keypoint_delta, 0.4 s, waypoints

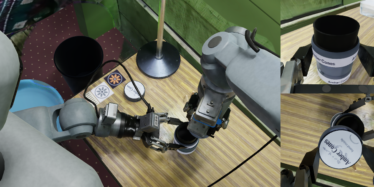R 154 810 321, 0 100 0, -90 0 44, 60. L 123 896 321, 96 27 -6, -6 0 -100, 62. Camera 960, 0 89 45, 100 0 0

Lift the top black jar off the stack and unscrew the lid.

R523499503490499496509499504 L499501501501500507500501493
